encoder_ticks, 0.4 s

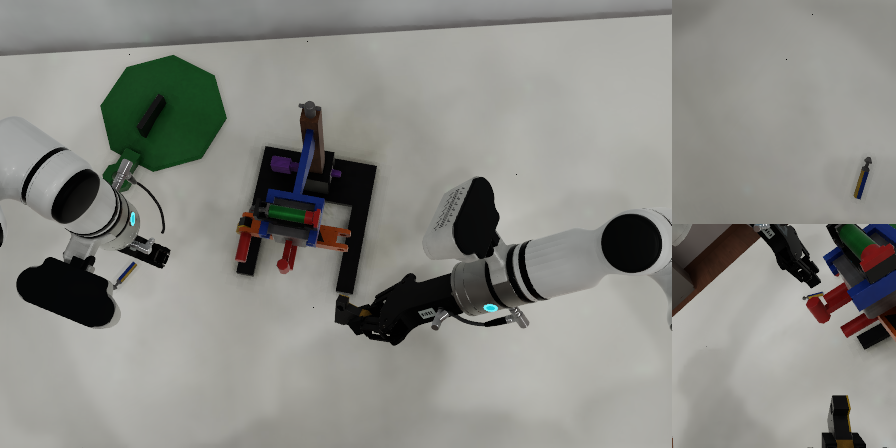R joints 22 97 -111 -78 89 67 -37, 278 -48 119, -2 74 -68, 75 -44 -50, 12. L joints -68 -82 163 61 -97 -53 167, 390 196 77, 10 -13 -99, 48 88 -6, 23. Camera 111 -3 1038, 29 -3 -96, -9 -100 0
2296,3157,782,1155,3057,2816,1629,12,1276,1112,3902,2737,939,1444,3950,23

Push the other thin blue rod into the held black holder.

2296,3157,782,1155,3057,2816,1629,0,1261,1039,3874,2594,945,1361,4099,22
